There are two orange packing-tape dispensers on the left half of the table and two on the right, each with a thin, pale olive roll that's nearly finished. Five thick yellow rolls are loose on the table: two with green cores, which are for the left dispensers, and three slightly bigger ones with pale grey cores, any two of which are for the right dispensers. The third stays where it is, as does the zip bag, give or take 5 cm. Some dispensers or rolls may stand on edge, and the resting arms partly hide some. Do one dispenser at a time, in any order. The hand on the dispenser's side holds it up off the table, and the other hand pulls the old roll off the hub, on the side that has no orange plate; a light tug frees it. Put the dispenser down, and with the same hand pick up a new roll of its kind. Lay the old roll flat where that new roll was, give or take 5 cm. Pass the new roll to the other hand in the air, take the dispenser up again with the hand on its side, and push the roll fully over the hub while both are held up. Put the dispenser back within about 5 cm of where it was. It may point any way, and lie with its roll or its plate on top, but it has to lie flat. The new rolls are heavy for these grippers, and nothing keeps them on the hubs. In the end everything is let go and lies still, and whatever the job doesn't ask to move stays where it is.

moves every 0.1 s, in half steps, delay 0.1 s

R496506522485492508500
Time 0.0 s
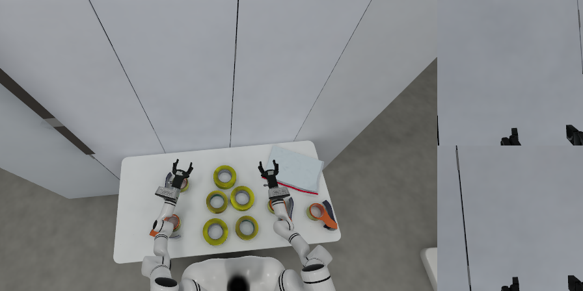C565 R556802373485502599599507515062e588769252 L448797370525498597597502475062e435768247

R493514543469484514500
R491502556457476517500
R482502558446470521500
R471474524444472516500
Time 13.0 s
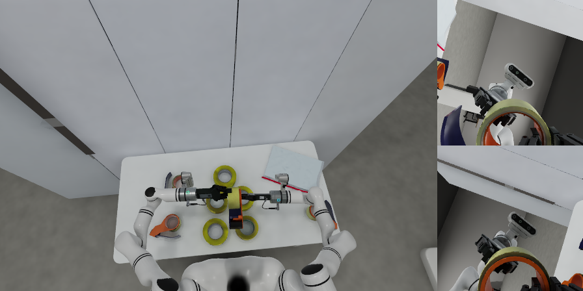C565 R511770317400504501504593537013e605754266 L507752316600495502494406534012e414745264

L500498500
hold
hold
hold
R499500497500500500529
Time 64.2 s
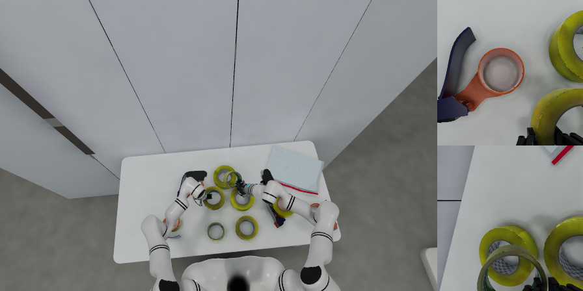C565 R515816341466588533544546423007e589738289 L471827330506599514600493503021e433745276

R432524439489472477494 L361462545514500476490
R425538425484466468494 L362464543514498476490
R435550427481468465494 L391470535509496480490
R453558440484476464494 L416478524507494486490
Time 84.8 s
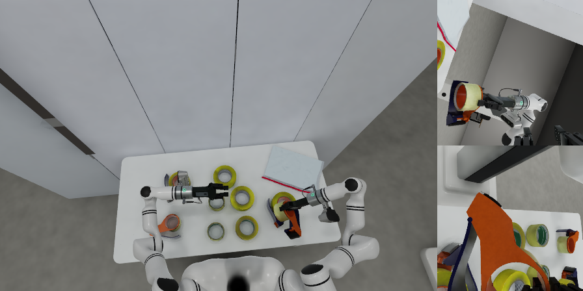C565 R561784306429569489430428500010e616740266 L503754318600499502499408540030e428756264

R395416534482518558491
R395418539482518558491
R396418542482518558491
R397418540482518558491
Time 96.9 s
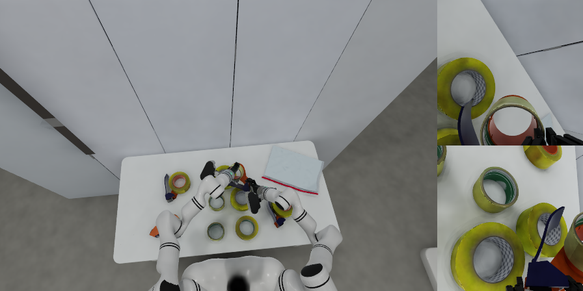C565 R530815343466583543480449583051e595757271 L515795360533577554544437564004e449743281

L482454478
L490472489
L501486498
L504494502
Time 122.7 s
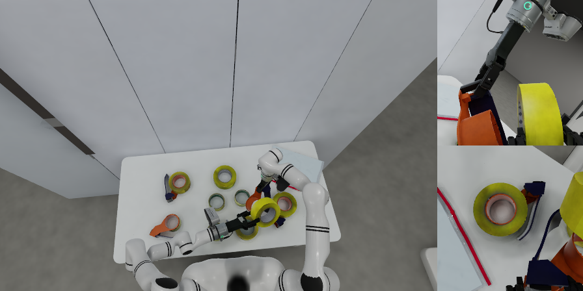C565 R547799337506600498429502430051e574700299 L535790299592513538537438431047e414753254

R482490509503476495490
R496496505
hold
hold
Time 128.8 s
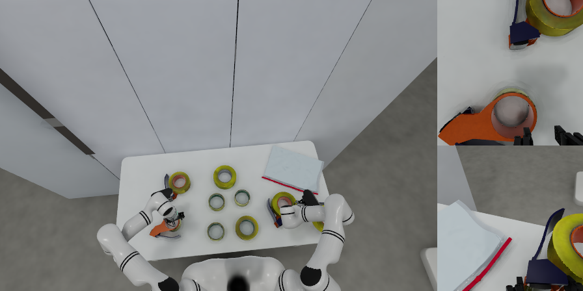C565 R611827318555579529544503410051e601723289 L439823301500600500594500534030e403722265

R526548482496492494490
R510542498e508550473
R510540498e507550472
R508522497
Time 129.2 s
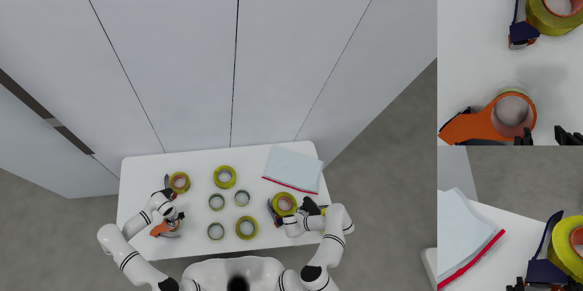C565 R615837315555577532550500414051e605733283 L439823301500600500594500534030e403722265

R504508495
R501502498500502500514
R501502498500500500509
R501502498500500500507
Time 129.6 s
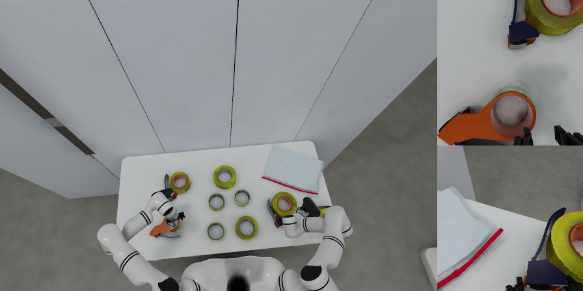C565 R616839315556577532549500413055e605736282 L439823301500600500594500534030e403722265

hold
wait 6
R485478490 L497528507
R469456481 L493554514
R471454486499498502500 L492562512
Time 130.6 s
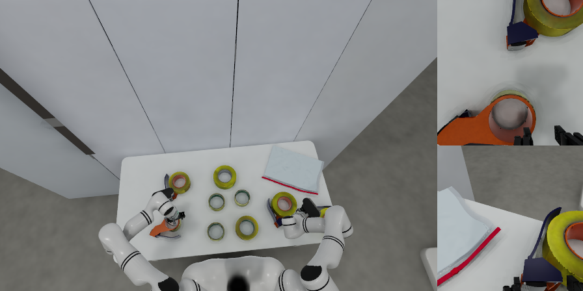C565 R614836313556577531549499413059e605735282 L439826302500600500594500533030e404724266

R482462491499496502500e524496482 L495558506
R509468491494490504500e548484465 L497550501
R527478484485486508500 L496544498
R538460471479490512472 L496526498
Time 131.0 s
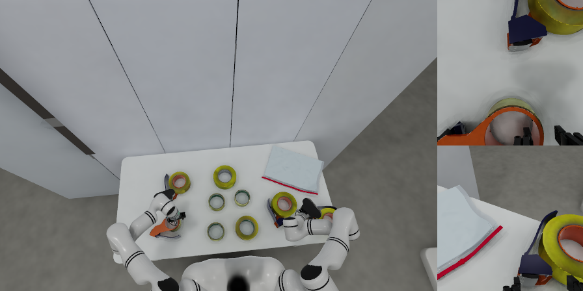C565 R612829310552580531554497416059e611731278 L439837303500600500594500534030e407730267

R534444456474496517472e564398453 L496508498
R543456456478524518482e544418459 L497502501500500500470
R550476460482554516500 L496502500500500500470
R551486471483564512500 L497502501500500500484
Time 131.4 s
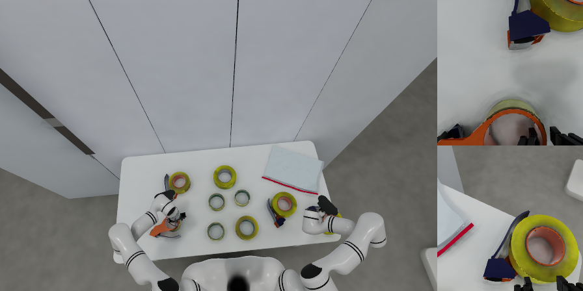C565 R620822299543590509547486413031e621715272 L439839303500600500594500534013e408732266

R551492477487566509500 L498500499500500500492
R541496484492552507500 L498500499500500500492
R533496487493540506500 L498500499500500500492
R519496492496520503500
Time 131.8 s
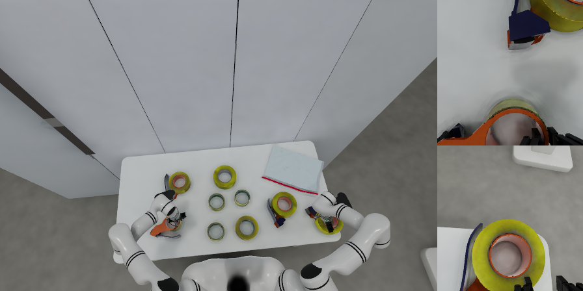C565 R629821293534592483510479403031e621711271 L439839303500600500594500534009e408732266

R508498502
R468484507497516507500 L497468501
R438470515493532514500 L499438502502500501492
R406456531490546522500 L507416532524498505492
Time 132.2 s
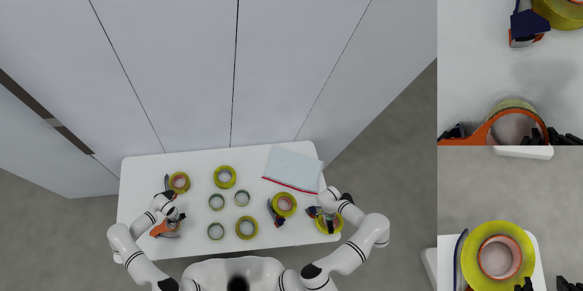C565 R626819292527593475497475403031e620712272 L438835302500600499594500534009e406730266

R389446529486556524500 L515412552545498508492
R382442535487560527500 L532408555557504501492
R382442530486560529500 L540406547560508495492
R382442530487562527500 L540420541552516483492
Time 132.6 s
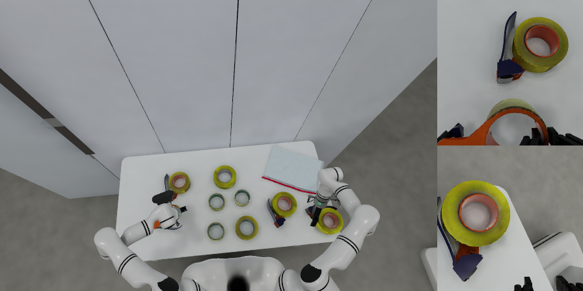C565 R602808297496592461464462415031e614713280 L442817313498594533593490535009e400722260

R382442530487560527500 L540436541543524474492e455504403
R382442530485558528500 L534434516536528466492e454484377
R383442529484558530500 L541424493535532459492
R383442529481554531500 L546418469530530461492
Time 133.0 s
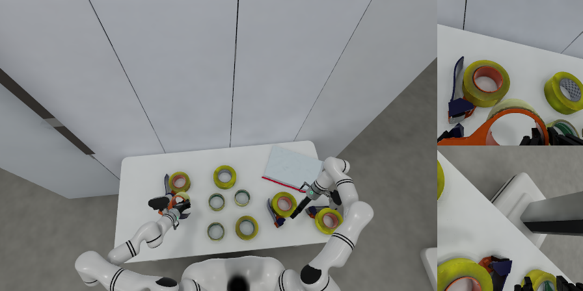C565 R576796303459583461440444443031e610716284 L453801320527576559592462507009e391719241

R384442525477550531500 L554414457526530464492
R382442526474546532500 L556422460523532465492
R383442527471544533500 L547432471522530468492
R382442526468540536500 L547430480525534465492
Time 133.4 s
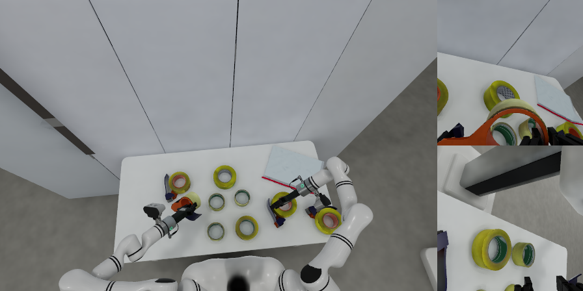C565 R551784309429563469440422481031e610720283 L465784312559553561576439478009e389709229

R382442524465536537500 L560418482529542458492
R382440524461530539500 L560420482529546458492e507532565
R383440522458526542500 L562418481529548458492e513552575
R384442525456526541500 L557426483523550465492
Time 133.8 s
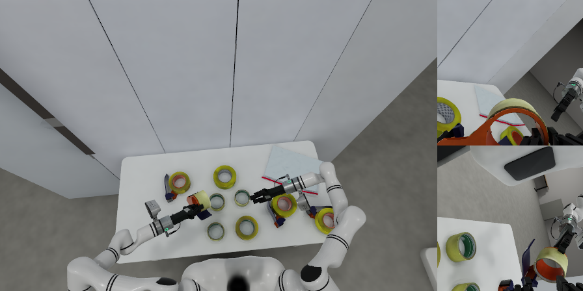C565 R526771314408532477464409519031e607730283 L476769307587520546545428447009e390711238

R387442524458526542500 L550438484518552471492
R410450517468520536500e474566479 L531462490510546487492
R433464510476514526500e476554480 L518482495504538497492
R465478508489508515500 L508492502502520501492
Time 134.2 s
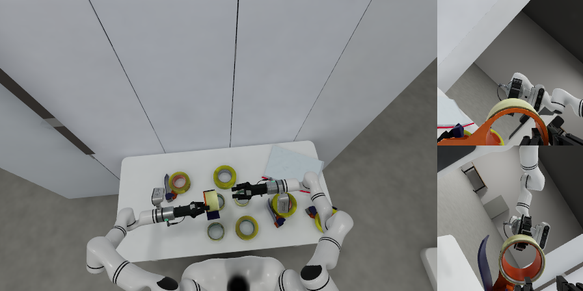C565 R505760319401501489494413549031e601742280 L484759304599503515513429431009e395720253

R491492500 L508494502503506499492
L504496497
L503496499
hold
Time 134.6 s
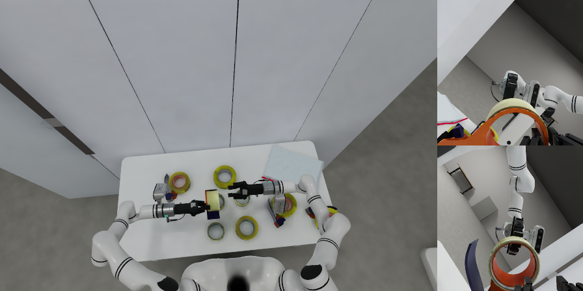C565 R503759319400497491498415552031e600745279 L484758304599503510509429430009e398721257

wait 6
R473494492500498500500
R449490482497496501500
R441490479
R445494485
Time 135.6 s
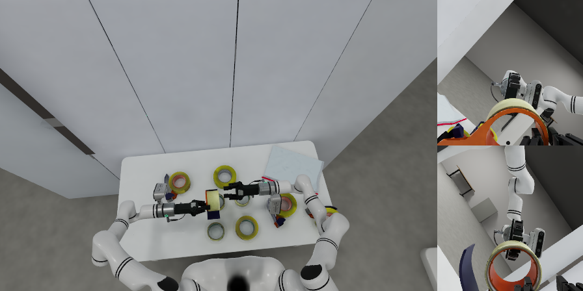C565 R497757318401496490498415553031e599746279 L485758304600503509509429430009e398721258

R451496490
R456498490
R474500494
R491502496
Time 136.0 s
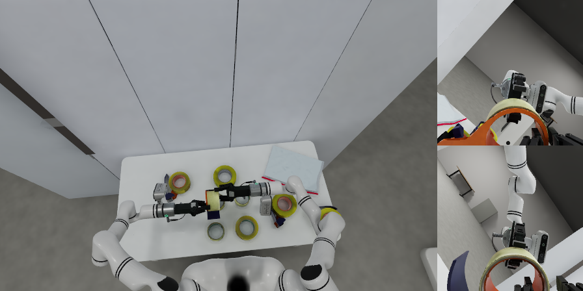C565 R488756316401496490498415553031e596747280 L485758304600503509509429430009e398721258

R498502499500500500469
R498502499500500500469
R498502499500500500483
R497502501500500500492
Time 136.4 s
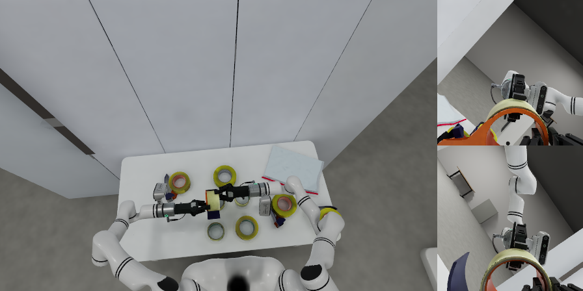C565 R487756316401496490498415553010e596747280 L485758304600503510509429430009e398721258

R497502501500500500491
R498500499500500500491
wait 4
L501500498500500500522
L501500498500502500522
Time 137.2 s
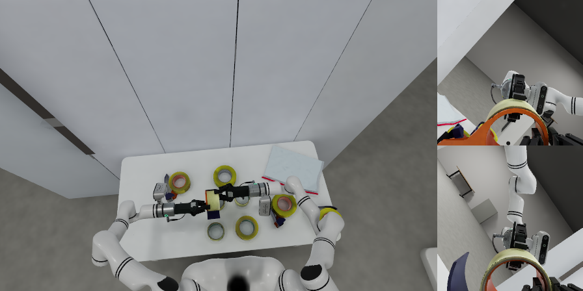C565 R487756316401496490498415553010e596747280 L485758304600503510509429430011e398721258

L500502500500500500516
L499504502
hold
hold
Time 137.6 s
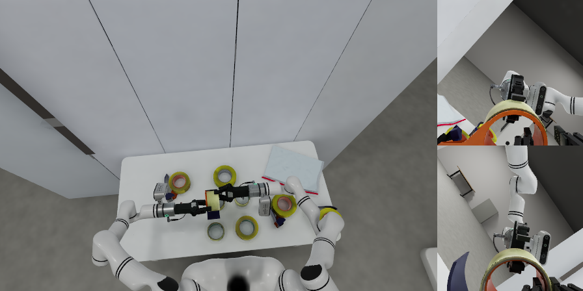C565 R487757316401496490498415553010e596747280 L485758304600502509508429430029e398721258

hold
L466500497
L435500493
L432506499504490506532
L444510502508480511532
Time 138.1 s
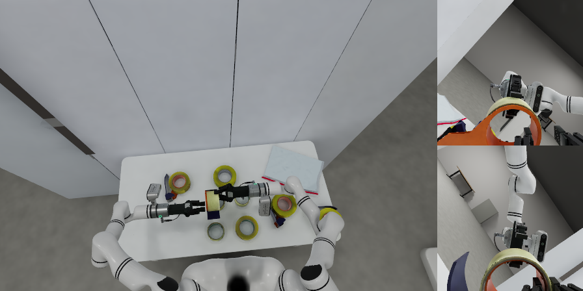C565 R487756316401496490498415553010e596747280 L477758303599503510509430429035e397720255

R506518492520496494491 L461512508516464518520
R513538482542492491491 L472518513522450524500
R521560474561488487491 L475520510523444526500e472450381
R525570470574486484491 L473524510522442528500
